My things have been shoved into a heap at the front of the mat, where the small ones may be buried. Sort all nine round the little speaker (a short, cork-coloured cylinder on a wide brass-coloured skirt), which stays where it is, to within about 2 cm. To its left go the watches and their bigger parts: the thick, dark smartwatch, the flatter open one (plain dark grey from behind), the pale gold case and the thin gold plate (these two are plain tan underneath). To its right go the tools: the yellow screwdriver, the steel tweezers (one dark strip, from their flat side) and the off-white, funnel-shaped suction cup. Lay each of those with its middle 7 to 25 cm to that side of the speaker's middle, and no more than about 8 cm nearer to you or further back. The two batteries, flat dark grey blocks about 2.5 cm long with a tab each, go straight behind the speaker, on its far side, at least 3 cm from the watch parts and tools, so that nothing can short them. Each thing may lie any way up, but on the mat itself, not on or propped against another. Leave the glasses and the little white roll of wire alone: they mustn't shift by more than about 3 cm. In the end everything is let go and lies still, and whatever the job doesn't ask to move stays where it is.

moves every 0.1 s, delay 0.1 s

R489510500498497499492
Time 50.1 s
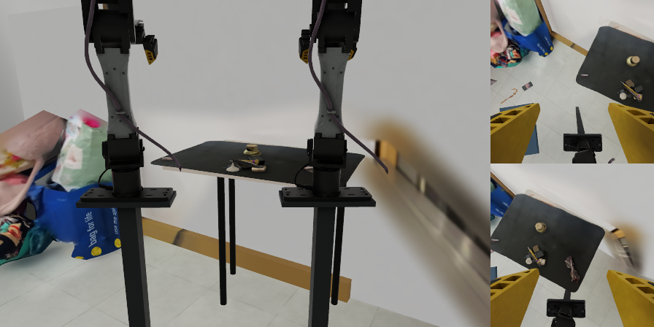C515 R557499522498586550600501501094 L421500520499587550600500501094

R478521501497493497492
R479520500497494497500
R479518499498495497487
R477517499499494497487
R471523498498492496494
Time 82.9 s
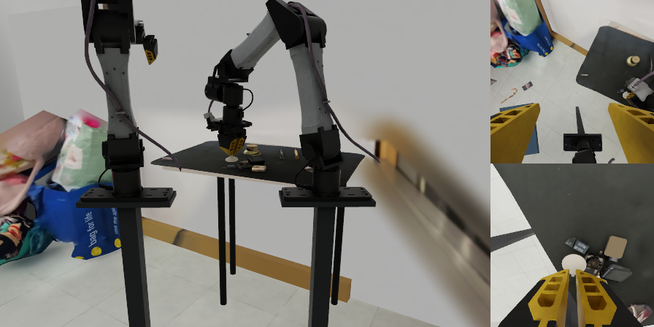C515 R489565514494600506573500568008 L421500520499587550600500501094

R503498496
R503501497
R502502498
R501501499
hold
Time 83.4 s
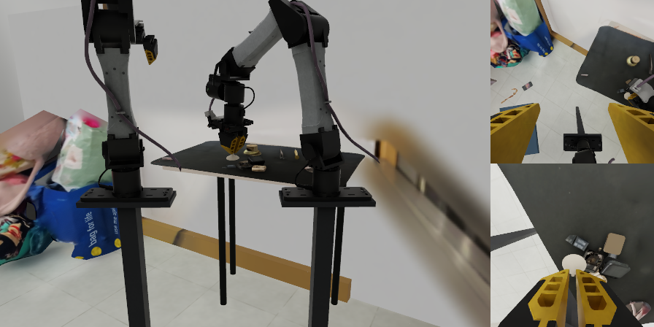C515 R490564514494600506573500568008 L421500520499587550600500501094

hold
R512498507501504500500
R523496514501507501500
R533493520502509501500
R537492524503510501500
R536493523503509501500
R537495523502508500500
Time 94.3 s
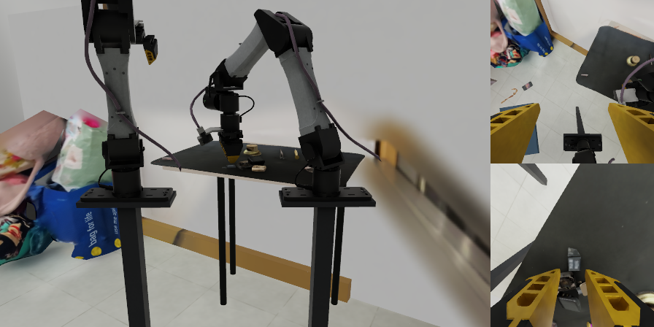C515 R489572519501600499478501597034 L421500520499587550600500501094

R502510503499501499500
R502511503
R503512502498501499500
R501510502
R500510502
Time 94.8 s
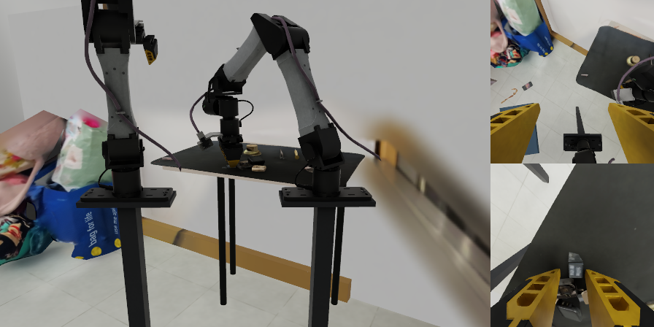C515 R489576519503600497477503597034 L421500520499587550600500501094

R500508502
R501506501
R502505501
R503505501
R503505501
R502504501
R502504500
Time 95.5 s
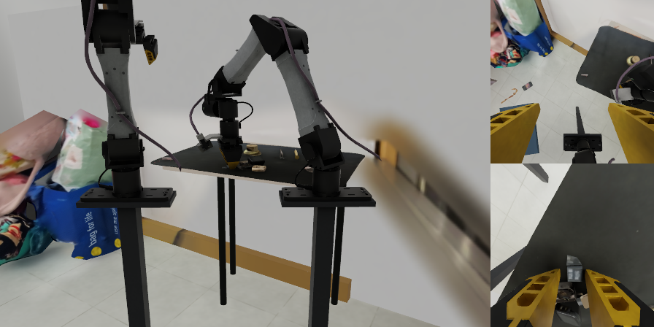C515 R489577520502600498477503597034 L421500520499587550600500501094

R503504500
R504504498
R504504498
R504504498
R504504498
R504504498
R504504498
R504503498499501499495
R504502498499501499495
R504502497499501498492
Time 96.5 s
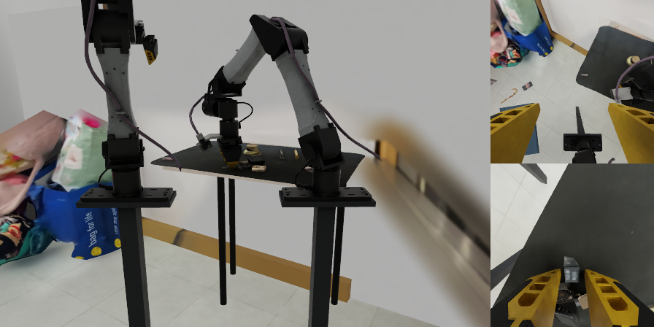C515 R488577520501600499478502597031 L421500520499587550600500501094

R504502496498501498492
R504498496498500499492
R503494496499500499492
R502486496500500501492
R502479496502500502492
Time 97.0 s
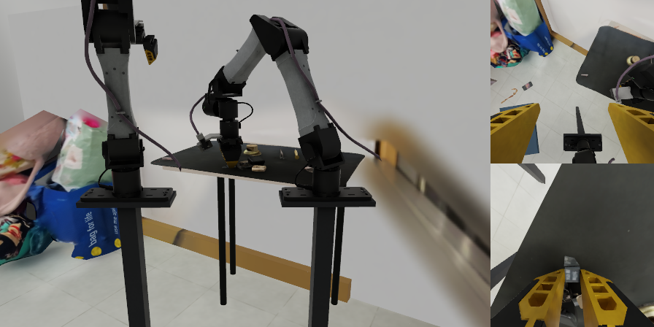C515 R488577521501600500478501598019 L421500520499587550600500501094

R501472497504500503495
R499464498506500505495
R497459502508500507506
R496457502509500508500
R497466501506500506500
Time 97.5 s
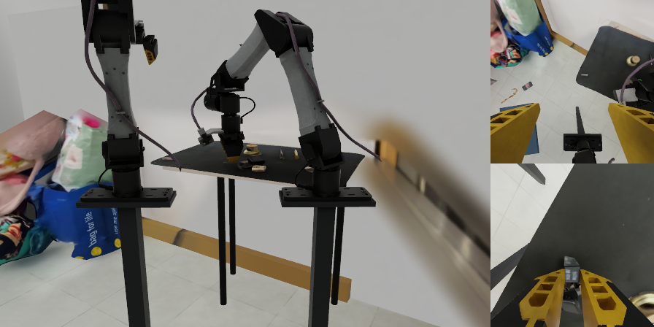C515 R489572520499600502478498597019 L421500520499587550600500501094

R498475500504500504500
R498481500503500503500
R497482501503500503500
R498482501503500503500
R498482501503500503500
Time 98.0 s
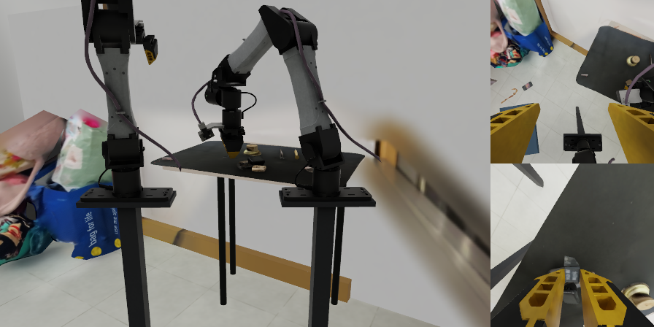C515 R489569520498600504478496597019 L421500520499587550600500501094

R497483502503500503500
R497488502502500502500
R497494502
R496496502
R496496502
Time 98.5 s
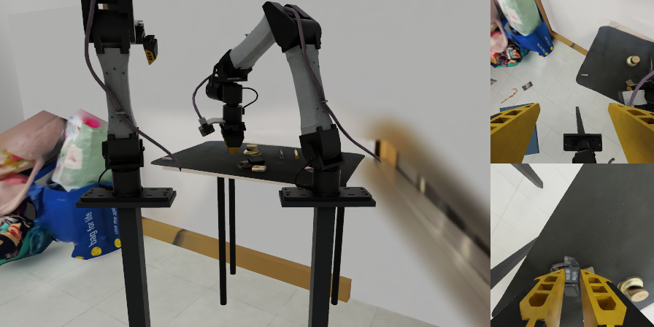C515 R489565520496600506478494597019 L421500520499587550600500501094

R497497502
R498498501
hold
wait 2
R503498511502507502500
R507495522503513502500
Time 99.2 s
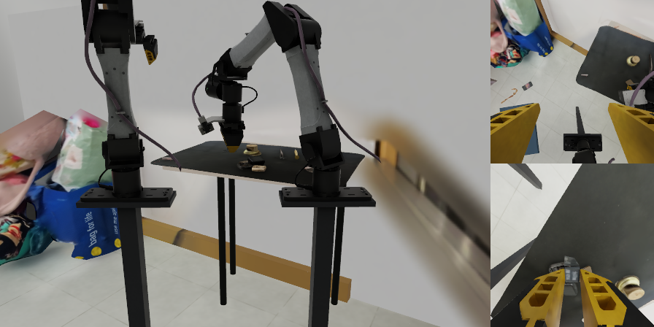C515 R489564521496600507479493597019 L421500520499587550600500501094

R512493532504519503500
R514494539505523503500
R516500539504525503500
R516504540503525502500
R516509540501525502500
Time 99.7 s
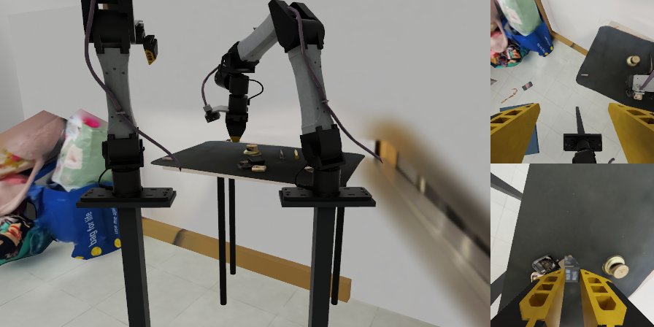C515 R492558533491598515504485599019 L421500520499587550600500501094

R517512540501525502500
R517512540501525502500
R518513540501525503500
R517513541501526503500
R518514541500526504500
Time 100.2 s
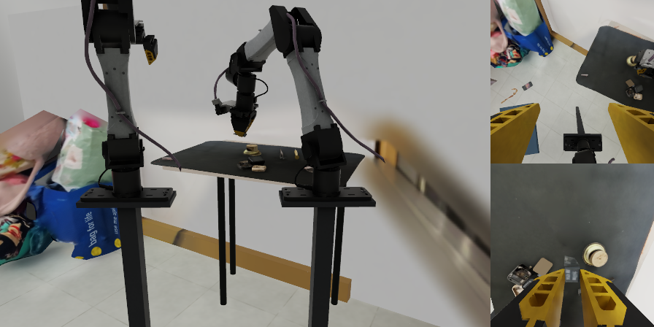C515 R497557549490597522535483592019 L421500520499587550600500501094

R517515541500526504500
R518515540500525505500
R518516539500525505500
R518516539500525506500
R517516540500525506500
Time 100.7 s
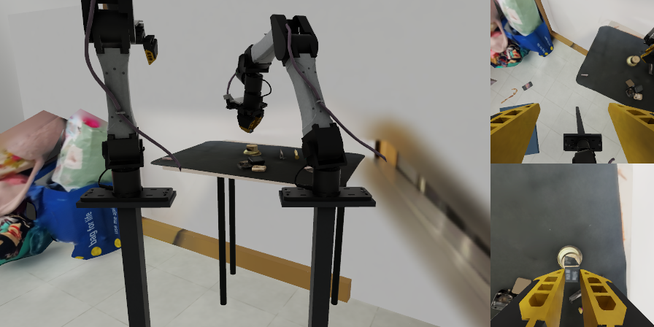C515 R503557566490595529563484576019 L421500520499587550600500501094

R517517540499525507500
R517519539499525507500
R518522537498525508500
R516531533496525508500
R514538529495524508500
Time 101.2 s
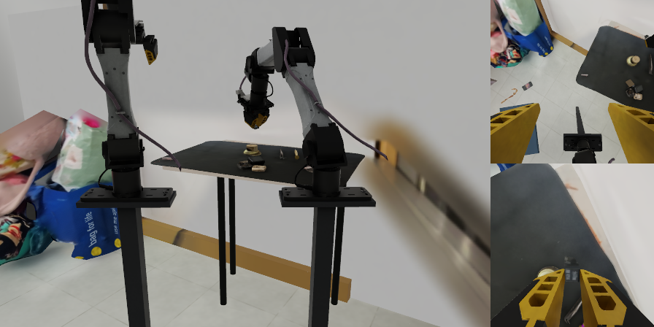C515 R509557583491593536585488552019 L421500520499587550600500501094

R510537517494517506500
R506539508494515505500
R504538505495513505500
R503538506495512504500
R504539503494510503500
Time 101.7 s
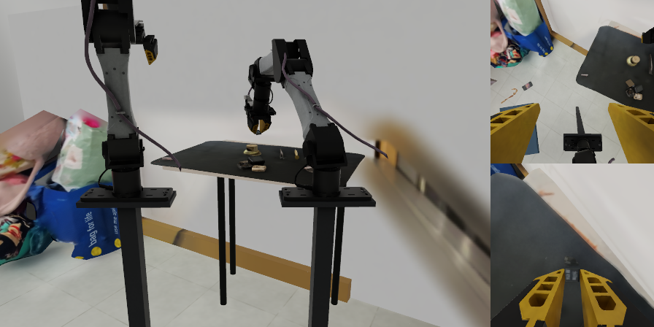C515 R511564590491593536594496533019 L421500520499587550600500501094

R505538502494507502500
R505533502496505501500
R505529503497503500500
R505530501496502499500
R505531499495501499500
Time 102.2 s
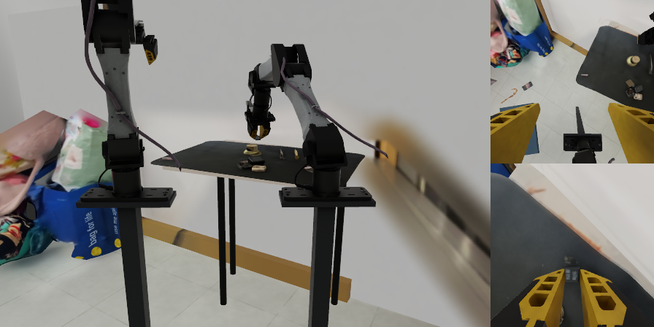C515 R511569591491593535596500526019 L421500520499587550600500501094

R505528500496501499500
R505523500497501499500
R502521500497501499516
R499521499497501499516
R499521500497501499509
